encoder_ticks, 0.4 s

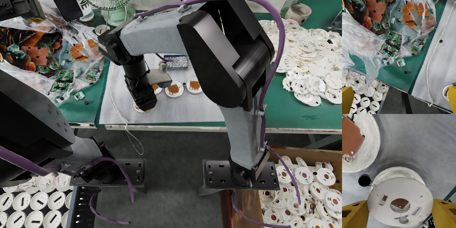R joints 52 117 85 -59 0 112, 230 107 253, -2 -1 -100, -87 -50 2, 58. L joints 37 77 97 -82 7 11, 237 343 523, 44 18 -88, 40 -92 1, 93. Camera -85 9 768, 45 1 -89, 2 -100 0
2642,3381,3020,1371,2044,3323,58,2465,2925,3153,1112,2126,2177,93

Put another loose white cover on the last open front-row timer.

2647,3391,2997,1410,2046,3327,46,2465,2925,3153,1112,2126,2177,93
